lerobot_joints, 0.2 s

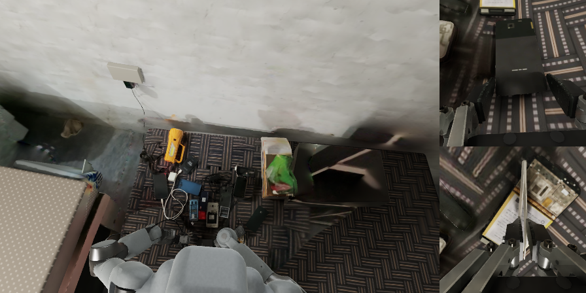R joints -61 71 -22 88 92 12 77, 258 -106 14, 9 -17 -98, -76 -65 4, 10. L joints 45 -53 47 -54 -20 -28 35, 214 95 -24, -3 -77 -64, -99 -5 11, 63. Camera 53 -10 1587, 44 2 -90, 10 -100 2
{"right_j1.pos": -61.3, "right_j2.pos": 71.3, "right_j3.pos": -21.5, "right_j4.pos": 87.6, "right_j5.pos": 92.3, "right_j6.pos": 12.4, "right_j7.pos": 76.9, "right_grip.pos": 10, "left_j1.pos": 45.3, "left_j2.pos": -52.8, "left_j3.pos": 47.4, "left_j4.pos": -53.6, "left_j5.pos": -19.7, "left_j6.pos": -27.8, "left_j7.pos": 35.3, "left_grip.pos": 63}

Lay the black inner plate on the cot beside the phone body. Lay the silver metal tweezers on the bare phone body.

{"right_j1.pos": -61.3, "right_j2.pos": 71.4, "right_j3.pos": -21.5, "right_j4.pos": 87.3, "right_j5.pos": 92.3, "right_j6.pos": 12.4, "right_j7.pos": 76.6, "right_grip.pos": 0, "left_j1.pos": 45.2, "left_j2.pos": -52.9, "left_j3.pos": 47.4, "left_j4.pos": -53.4, "left_j5.pos": -20.0, "left_j6.pos": -27.7, "left_j7.pos": 35.9, "left_grip.pos": 53}
